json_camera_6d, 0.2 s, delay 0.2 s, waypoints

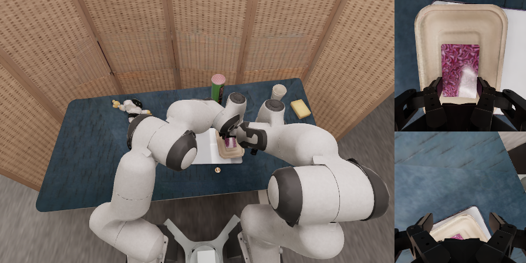R 284 69 1104, 1 50 86, -43 78 -45, 85. L 175 26 1229, 2 51 86, -99 11 -4, 53. Camera 1143, -1 -51 -86
{"right": {"position": [0.284, 0.069, 1.104], "rotation": [0.905, 0.362, -0.226, -0.426, 0.785, -0.450], "gripper": 0.085}, "left": {"position": [0.175, 0.026, 1.229], "rotation": [0.118, 0.855, -0.504, -0.993, 0.113, -0.042], "gripper": 0.053}}

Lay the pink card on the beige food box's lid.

{"right": {"position": [0.284, 0.068, 1.105], "rotation": [0.904, 0.363, -0.225, -0.427, 0.783, -0.452], "gripper": 0.085}, "left": {"position": [0.174, 0.026, 1.225], "rotation": [0.121, 0.854, -0.506, -0.993, 0.109, -0.053], "gripper": 0.053}}
